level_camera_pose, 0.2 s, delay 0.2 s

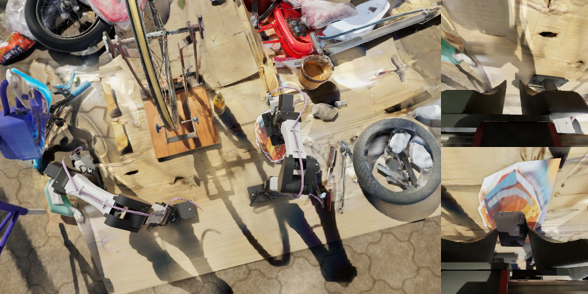R 257 1201 300, -3 98 22, 97 -3 25, 71. L -468 1115 24, 0 100 -1, 92 0 40, 29. Camera 1258, 0 98 18, 100 0 0
R564800325497598522597497525071 L383779256500600499592500540029

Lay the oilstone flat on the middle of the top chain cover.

R564805322495599517597500526035 L383779256500600499592500540030
